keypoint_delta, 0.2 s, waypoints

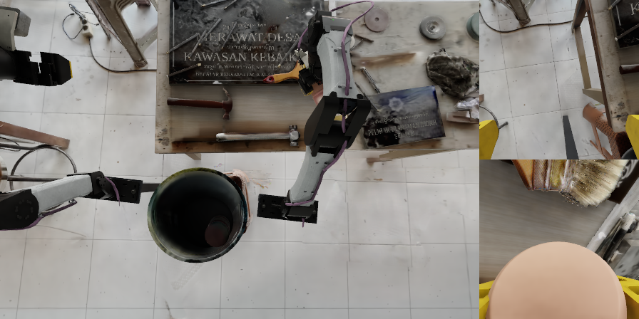R 297 719 330, 35 92 -15, 87 -26 42, 59. L -420 500 266, 7 89 45, 99 -2 -12, 94. Camera 817, 4 99 11, 100 -4 0

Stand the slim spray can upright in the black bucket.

R501501500539489516469508482 L500500500504500499496500500
